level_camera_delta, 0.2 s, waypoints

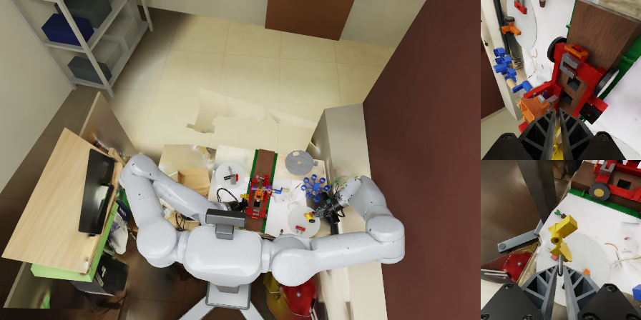R 369 1222 380, -51 84 -18, -25 5 97, 5. L 54 1230 437, 65 64 41, -69 72 -5, 4. Camera 1355, 2 88 48, 100 -2 0

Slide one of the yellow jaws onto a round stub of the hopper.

R499500501499504503495 L508506488502504503496
